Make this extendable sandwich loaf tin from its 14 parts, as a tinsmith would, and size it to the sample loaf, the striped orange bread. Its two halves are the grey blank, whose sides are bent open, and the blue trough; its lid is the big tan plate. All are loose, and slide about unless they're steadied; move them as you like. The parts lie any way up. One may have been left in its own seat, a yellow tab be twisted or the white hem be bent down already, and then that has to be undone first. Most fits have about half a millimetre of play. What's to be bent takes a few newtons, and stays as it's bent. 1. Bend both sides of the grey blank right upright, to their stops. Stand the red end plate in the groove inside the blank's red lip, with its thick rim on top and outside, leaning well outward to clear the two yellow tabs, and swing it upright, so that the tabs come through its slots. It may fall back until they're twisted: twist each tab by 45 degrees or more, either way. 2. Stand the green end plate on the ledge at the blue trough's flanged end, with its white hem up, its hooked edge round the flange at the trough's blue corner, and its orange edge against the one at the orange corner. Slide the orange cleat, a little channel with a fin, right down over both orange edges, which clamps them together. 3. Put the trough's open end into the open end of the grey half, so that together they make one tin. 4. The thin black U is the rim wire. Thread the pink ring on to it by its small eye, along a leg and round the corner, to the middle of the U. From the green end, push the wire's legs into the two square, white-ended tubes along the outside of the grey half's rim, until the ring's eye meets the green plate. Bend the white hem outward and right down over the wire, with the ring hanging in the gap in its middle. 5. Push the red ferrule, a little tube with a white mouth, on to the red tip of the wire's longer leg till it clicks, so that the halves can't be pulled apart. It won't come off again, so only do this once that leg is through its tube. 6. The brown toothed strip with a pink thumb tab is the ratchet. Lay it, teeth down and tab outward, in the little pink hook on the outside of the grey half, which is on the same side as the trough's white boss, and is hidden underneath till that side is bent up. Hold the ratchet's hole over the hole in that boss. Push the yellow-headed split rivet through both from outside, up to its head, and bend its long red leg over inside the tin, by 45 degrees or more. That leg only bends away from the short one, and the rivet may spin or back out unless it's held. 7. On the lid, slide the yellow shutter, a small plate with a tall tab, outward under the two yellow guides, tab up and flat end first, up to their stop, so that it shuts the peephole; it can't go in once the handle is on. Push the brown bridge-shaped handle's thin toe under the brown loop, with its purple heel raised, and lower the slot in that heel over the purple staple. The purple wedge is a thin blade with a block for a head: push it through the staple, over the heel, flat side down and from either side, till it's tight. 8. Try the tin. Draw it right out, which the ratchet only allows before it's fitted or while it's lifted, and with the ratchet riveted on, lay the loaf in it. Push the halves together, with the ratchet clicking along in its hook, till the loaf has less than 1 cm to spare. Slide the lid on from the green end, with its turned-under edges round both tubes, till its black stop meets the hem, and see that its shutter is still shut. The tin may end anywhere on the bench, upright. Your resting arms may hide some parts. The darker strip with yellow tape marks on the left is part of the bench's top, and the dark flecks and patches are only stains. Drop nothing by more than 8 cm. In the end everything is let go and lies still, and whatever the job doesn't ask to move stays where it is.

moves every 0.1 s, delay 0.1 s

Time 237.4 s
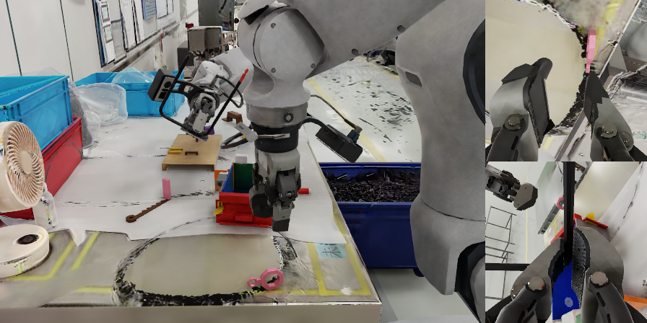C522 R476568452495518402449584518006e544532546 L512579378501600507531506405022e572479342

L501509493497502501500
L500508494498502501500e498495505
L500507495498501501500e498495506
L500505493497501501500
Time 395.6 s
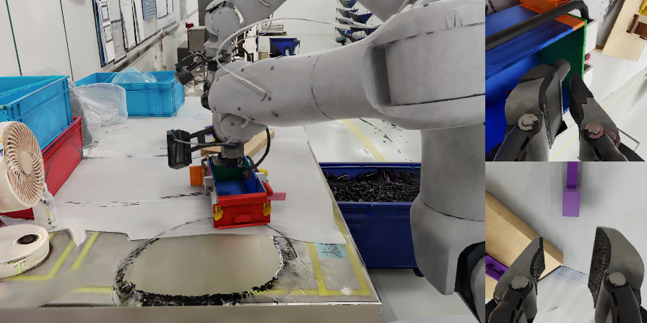C522 R476583550484599496460497592035e554485544 L491582458486567573486426566000e548517352

hold
hold
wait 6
R498512498
R497522497
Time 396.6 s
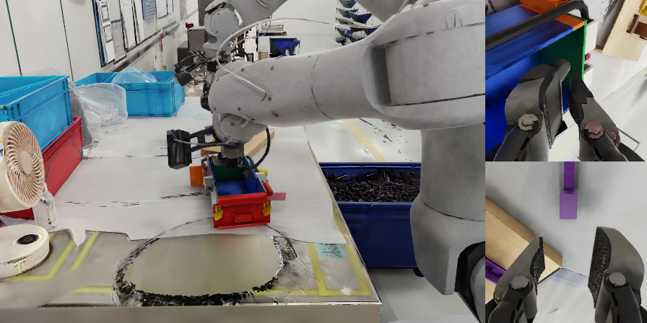C522 R476585550484599496461497592035e552487544 L491582458486567573486426566000e548517352

R498525497
R498517498
R498513499
R497511499
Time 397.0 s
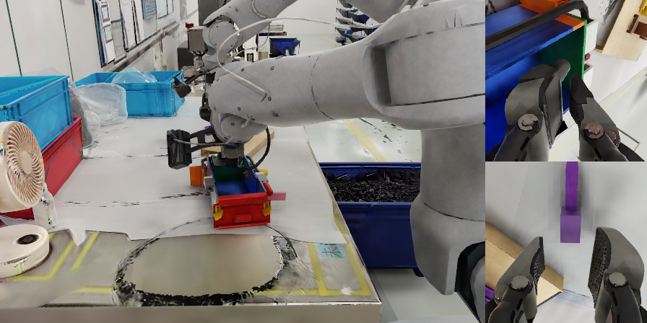C522 R475592549485599496461498592035e550491543 L491582458486567573486426566000e548517352

R498510499
R498508499
R499507499
R499506499
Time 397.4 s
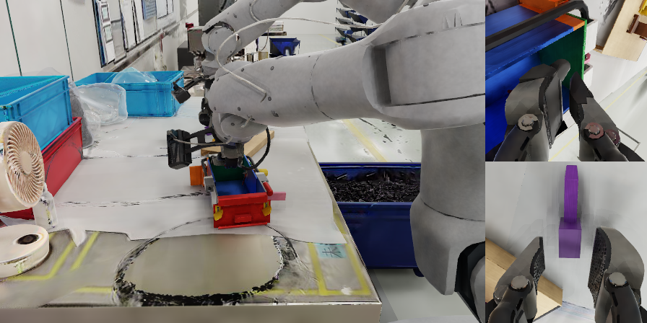C522 R475596549485599496461498592035e549493543 L491582458486567573486426566000e548517352

R499505500
R498505500
R498506499
R499504499500500500465
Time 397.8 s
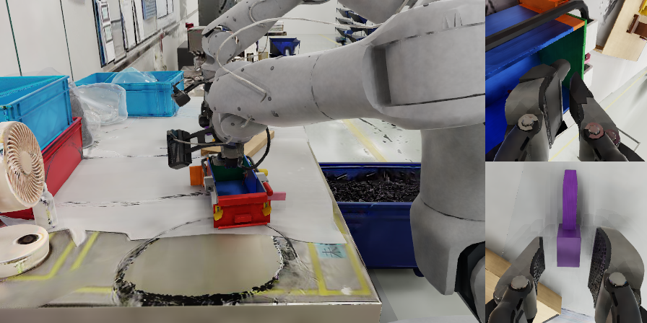C522 R474598549485599496461498592035e548494543 L491582458486567573486426566000e548517352

R499501499500500500465
R499500500500500500478
R499500500500500500484
R500500500500500500484
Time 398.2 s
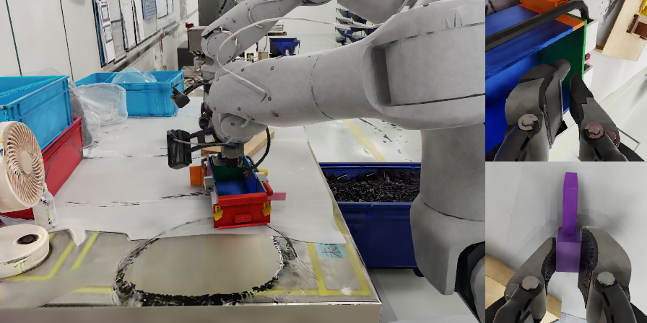C522 R474599549485599496461498592017e548494543 L491582458486567573486426566000e548517352

R500500499500500500484
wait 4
R501485499
R502471499499501501490
R507466497497505504490
R515470496495510505490
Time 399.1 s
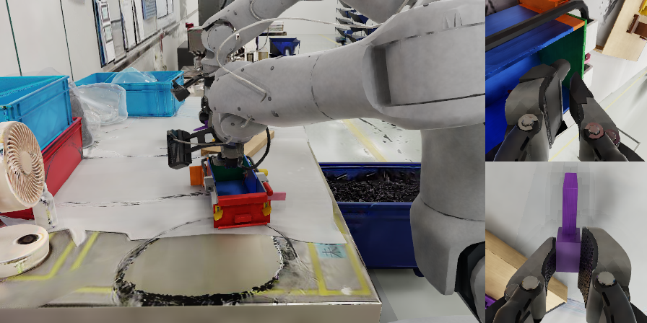C522 R475590548483598495464499593017e552489544 L491582458486567573486426566000e548517352

R524477493493513505490
R527479492493514505490
R531485490494515505490
R531488489494516505490
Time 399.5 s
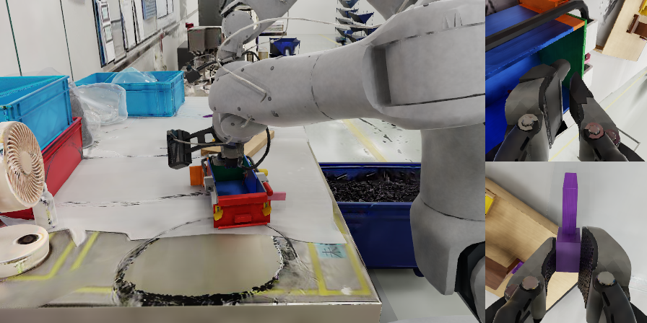C522 R485583544474596491483504599017e564478550 L491582458486567573486426566000e548517352

R533493488495517503490e535486518
R533494489497517502490e532489515
R534496487498516501490
R535498487500517501490
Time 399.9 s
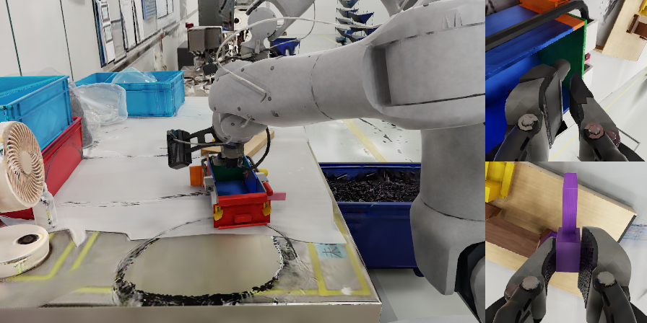C522 R498581539469595495508508599017e576473554 L491582458486567573486426566000e548517352

R535502487502516499490
R535506487504514498490
R522504491503508498490
R517508491502505498490
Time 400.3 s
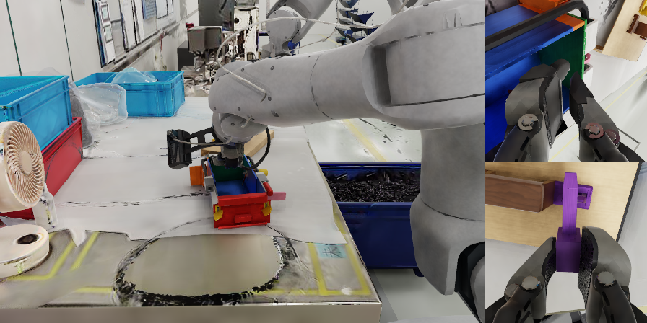C522 R511583534471596505528504596017e581470554 L491582458486567573486426566000e548517352

R515511495503507498490
R518513493503506497490
R513510495503504498490
R507510497
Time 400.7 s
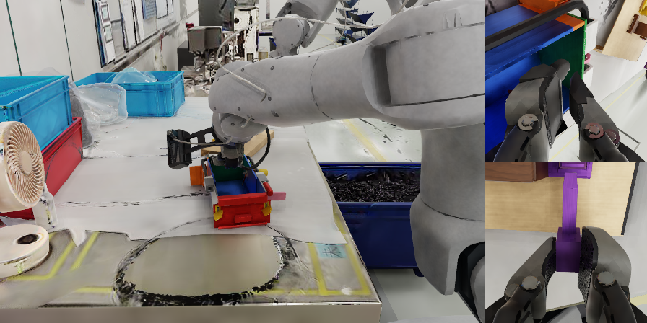C522 R516586532474596511537499593017e579470554 L491582458486567573486426566000e548517352

R503511498
R502510499500501500490
R502508499
R502507500
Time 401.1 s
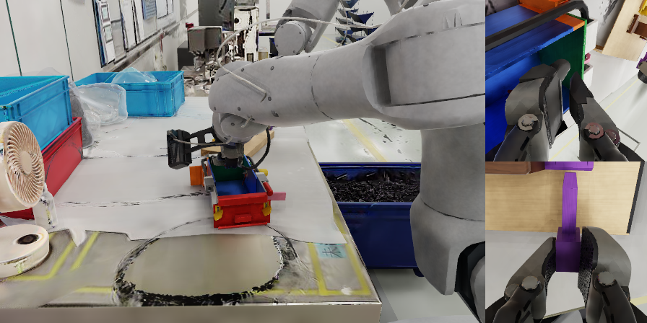C522 R517590531474596512537498593017e577471554 L491582458486567573486426566000e548517352

R502507500
R502507499
R502507499500501499490
R501505499
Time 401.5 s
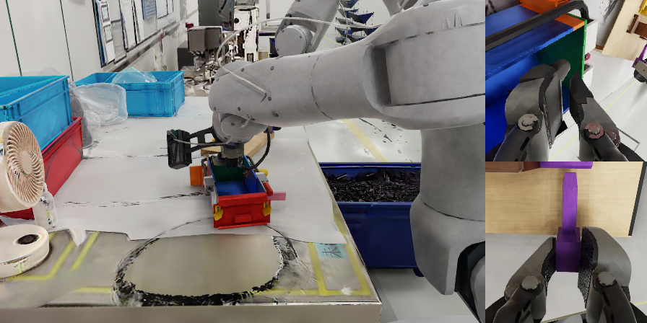C522 R518592531474596512538498593017e576473554 L491582458486567573486426566000e548517352

R500502500
hold
hold
R497501501
R496501502501500501490
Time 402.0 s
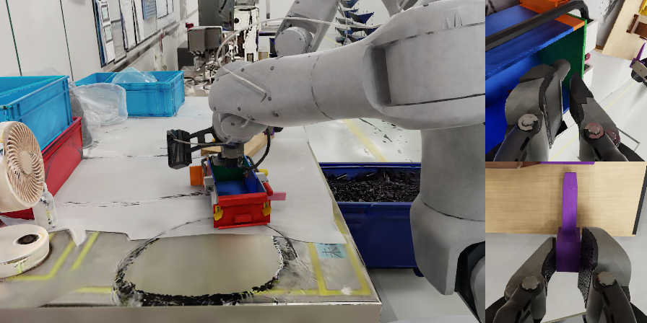C522 R517593531475596513538498592017e575473554 L491582458486567573486426566000e548517352

R495502502
R496502502
R495502503
R494503502
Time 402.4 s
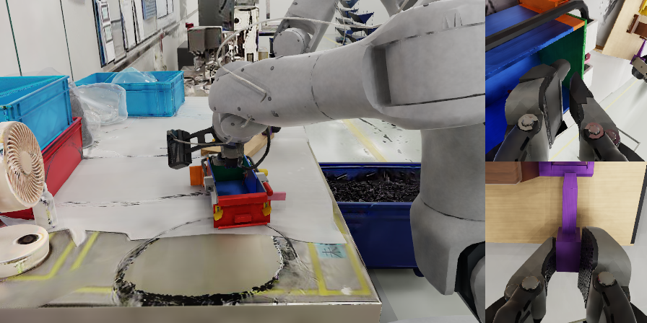C522 R516593532474596513538497592017e574474554 L491582458486567573486426566000e548517352

R496502501
hold
hold
hold
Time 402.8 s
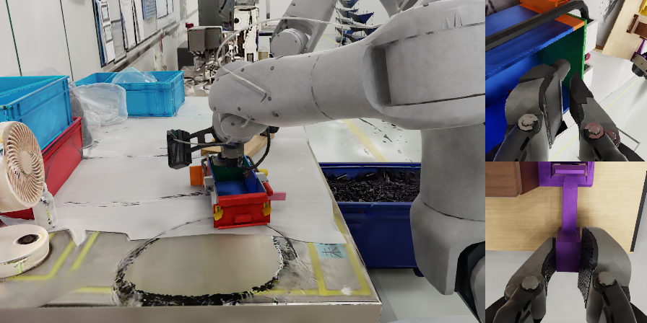C522 R515594532474596513538497592017e573474554 L491582458486567573486426566000e548517352

R497501501
R494501502
R493501503501499499490
R493501504
R491502504
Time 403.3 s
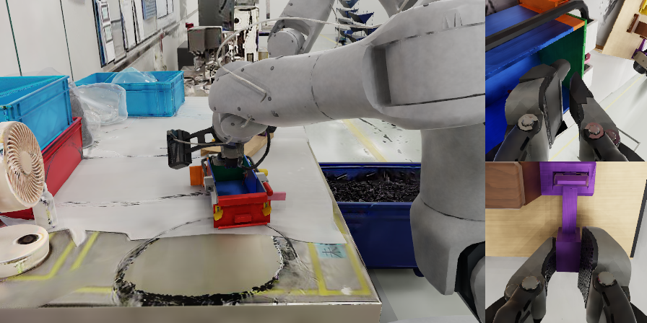C522 R512594533475596514537497593017e571474553 L491582458486567573486426566000e548517352

R492502504
R495502503
R496502503
R496502504
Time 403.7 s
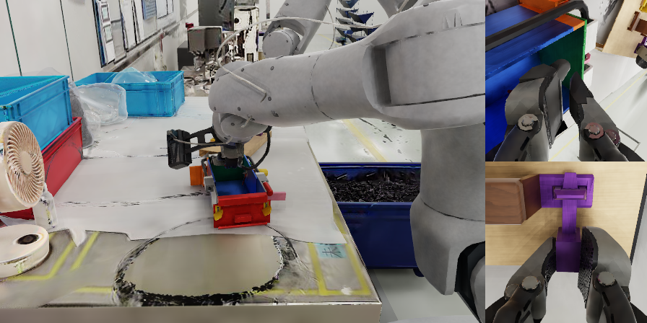C522 R509594534475596514537497593017e570475552 L491582458486567573486426566000e548517352

R496502504
R496502504
R496502504
R498502503
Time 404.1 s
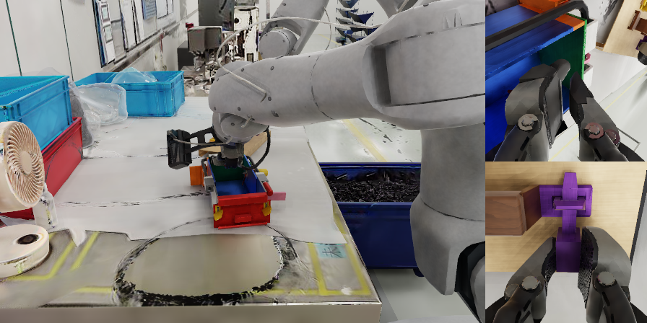C522 R507594535474596513537497593017e569475552 L491582458486567573486426566000e548517352

R500502502
R501502502
R501502502
R501502502
R501502502
R502502501
R502502501
R501502502
R499502502500499500490
R497502502500497500490
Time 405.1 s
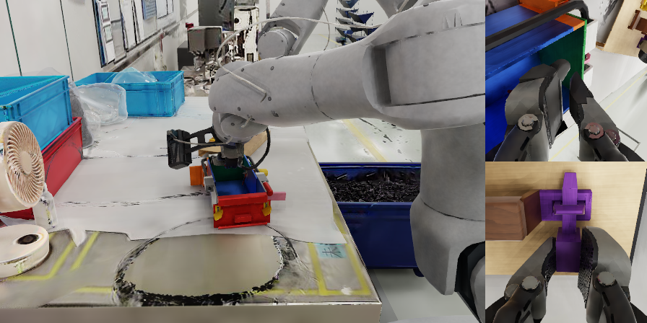C522 R507594535474596513536497593017e569475552 L491582458486567573486426566000e548517352

R498502502
R498502503
R497502503
R498502503
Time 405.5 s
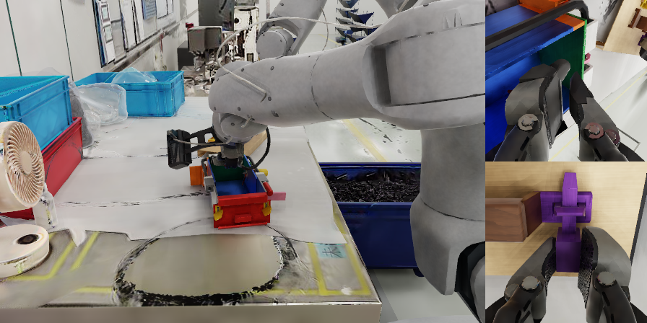C522 R505594536474596513534497594017e568476552 L491582458486567573486426566000e548517352

R500502502
R501502502
R501502502
R501502502
R501502502
R501502502
R501502501
R502502501
R502502501500501499514
R502502501500501499513
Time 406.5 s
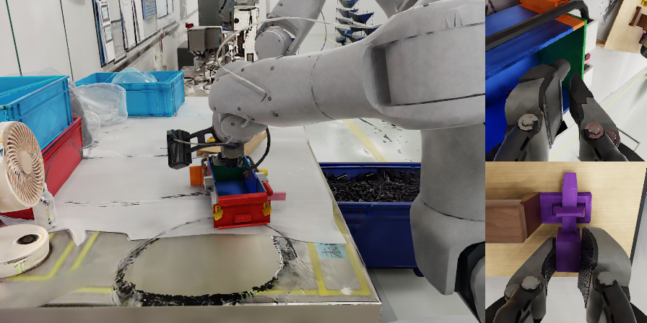C522 R504594536474596513535497594018e568476551 L491582458486567573486426566000e548517352

R502502501500500499511
hold
hold
hold
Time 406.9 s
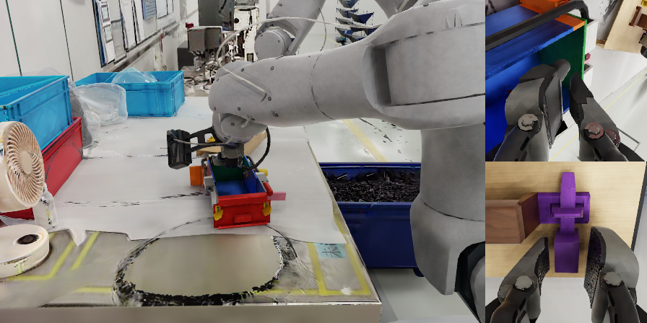C522 R504594536474596513535497594028e569475552 L491582458486567573486426566000e548517352

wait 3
R504490500
R506478499
R506469517499507500500
R505466534498513499500
R504474541497514499500
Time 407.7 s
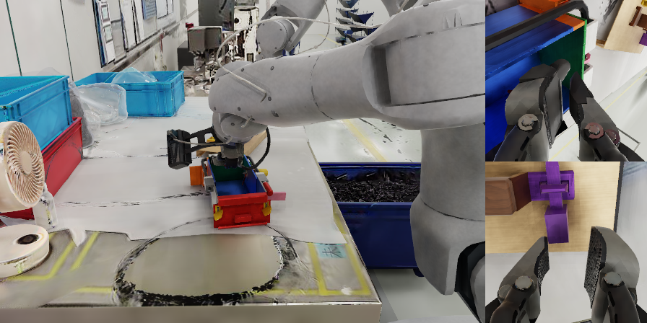C522 R509585541479597513542497591029e575472552 L491582458486567573486426566000e548517352

R501480538498513500500
R503485536498513499500
R501489523498508499500
R501492525498509499500
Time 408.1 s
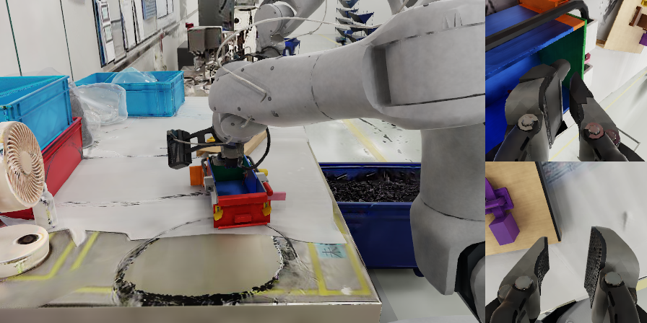C522 R511579554483598513556499583029e582470555 L491582458486567573486426566000e548517352

R503493531498511499500
R504493538498513499500e510506512
R504494538497513498540e508507512
R503495538497514498540
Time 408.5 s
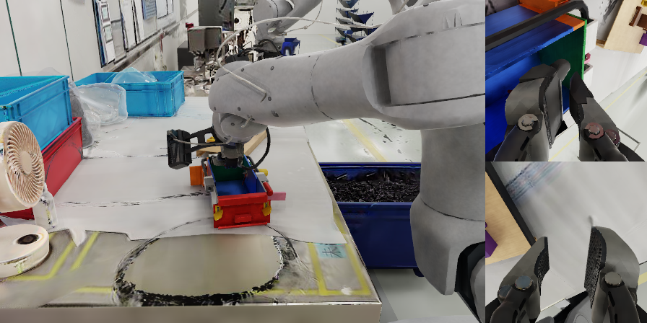C522 R513577567488599511568500573041e585471558 L491582458486567573486426566000e548517352

R504495539498514499532
R505496538498513498525
R505497538497513498516
R504498538497513498508
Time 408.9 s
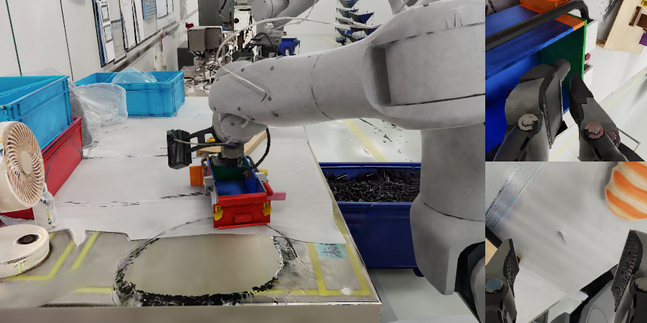C522 R516575582493599509580500560083e585474561 L491582458486567573486426566000e548517352

R505502538498514498500
R505504538498514498500
R506505535498512498500
R504504524499508498500
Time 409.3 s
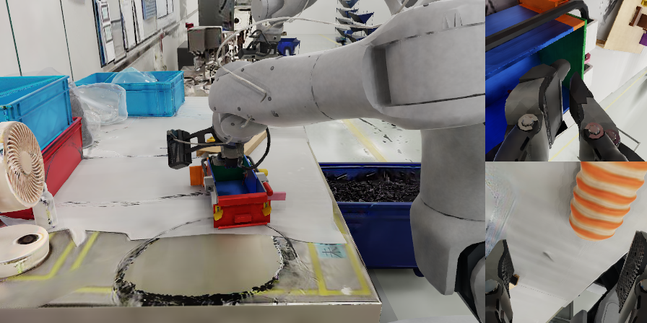C522 R518576596497600506590500544084e583478564 L491582458486567573486426566000e548517352

R503505518499507498500
R503506517498507499500
R502506518498506499500
R502505515499505499500
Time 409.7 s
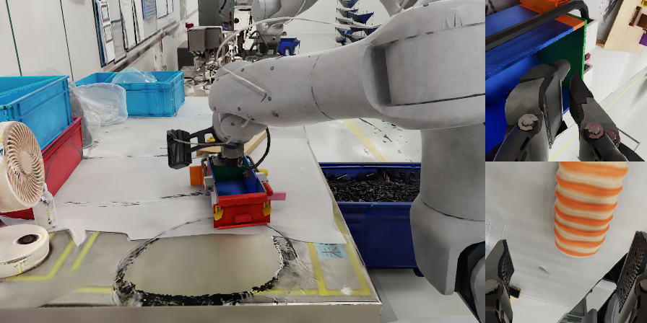C522 R520578603500600504593499536084e581481565 L491582458486567573486426566000e548517352

R502504512500504500500
R501503508499503500500
R501502507499503499500
R501502507
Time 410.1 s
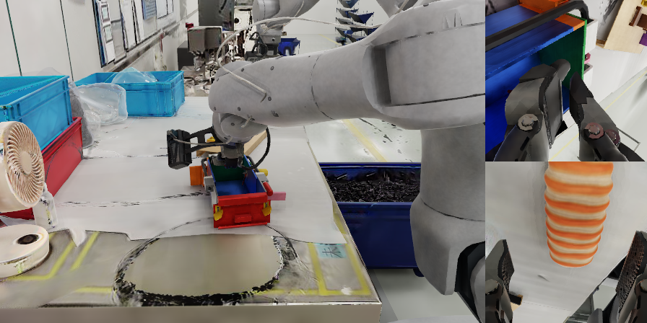C522 R521579607501600503595498532084e580484567 L491582458486567573486426566000e548517352

R500502506500502500500
R500502506500502500500
R500502506499503500500
R500501503
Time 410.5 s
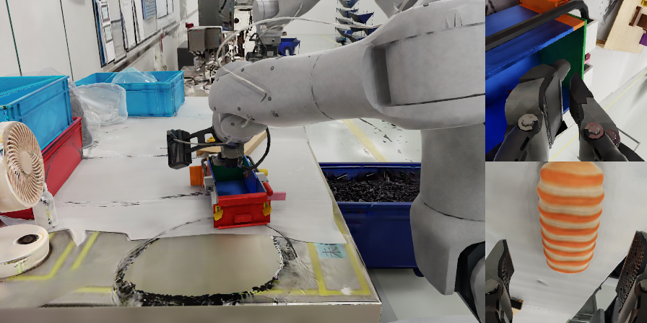C522 R521580609502600503596498530084e579485567 L491582458486567573486426566000e548517352

hold
hold
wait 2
R498511501
R498521501500499500500
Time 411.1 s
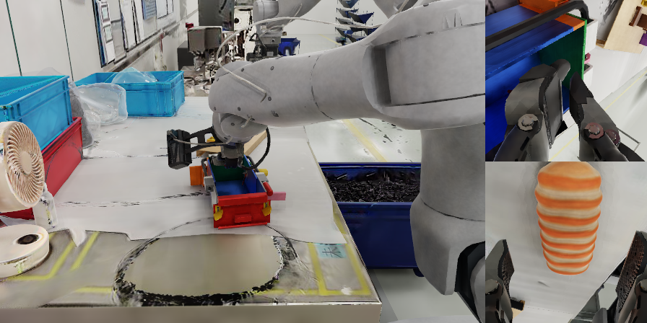C522 R521581609501600503596498529084e578487568 L491582458486567573486426566000e548517352

R500524501
R500517501
R500514501
R500512500
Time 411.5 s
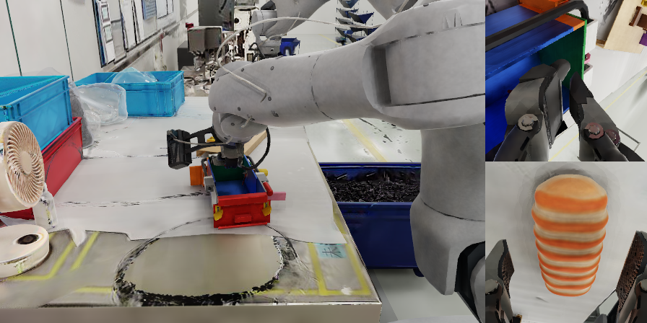C522 R521589610502600503596498529084e577490569 L491582458486567573486426566000e548517352

R500511500
R499509500
R500508501
R500506501
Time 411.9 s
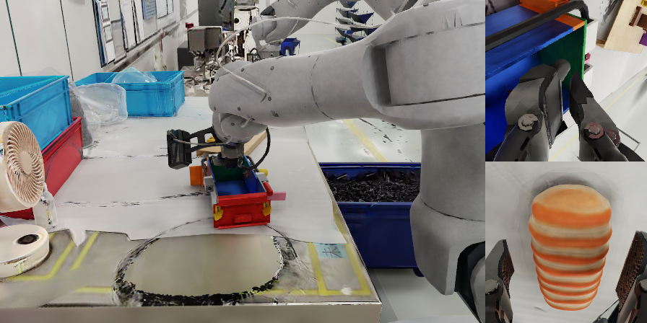C522 R521593610502600502596498529084e576492570 L491582458486567573486426566000e548517352

R500505500
R499505500
R499506500
R500504500501499500460
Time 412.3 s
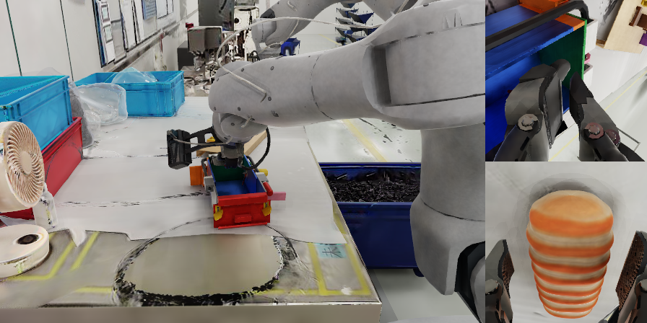C522 R521595610502600502596498529084e576493570 L491582458486567573486426566000e548517352

R500502500501499500460
R500501500500499500460
R500500501500500500460
R500499501500500500460
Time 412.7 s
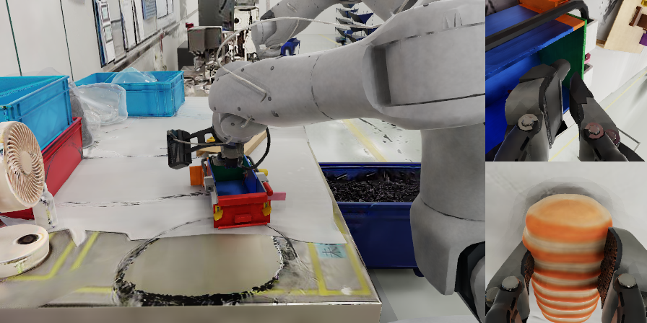C522 R521595610502600503595497530050e576494570 L491582458486567573486426566000e548517352

R500500500500500500460
R500500500500500500460
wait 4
R499490499 L504496486496500501500
R499481498500499501490 L507493472493501503500
